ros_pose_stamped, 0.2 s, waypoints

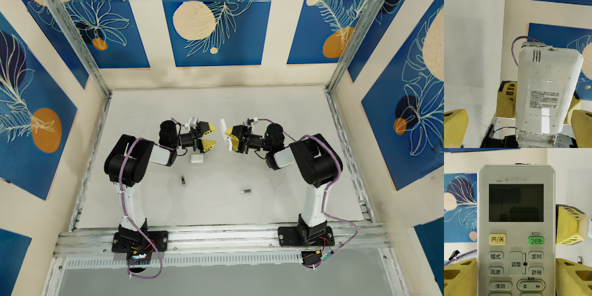R 355 -27 152, 24 97 -1, -3 0 -100, 54. L 377 28 130, 20 -98 -7, 10 -5 99, 79. Camera -176 3 956, 51 -1 -86, -3 -100 -1
right_pose: {position: {x: 0.3549, y: -0.0273, z: 0.1522}, orientation: {x: -0.704, y: 0.096, z: -0.077, w: 0.699}}
right_gripper: {position: 0.0537}
left_pose: {position: {x: 0.3766, y: 0.0282, z: 0.1304}, orientation: {x: 0.723, y: 0.106, z: 0.038, w: 0.682}}
left_gripper: {position: 0.0789}

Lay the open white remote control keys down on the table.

right_pose: {position: {x: 0.3548, y: -0.0273, z: 0.1524}, orientation: {x: -0.704, y: 0.095, z: -0.078, w: 0.699}}
right_gripper: {position: 0.0132}
left_pose: {position: {x: 0.3797, y: 0.0272, z: 0.1523}, orientation: {x: 0.707, y: 0.077, z: 0.061, w: 0.700}}
left_gripper: {position: 0.0800}
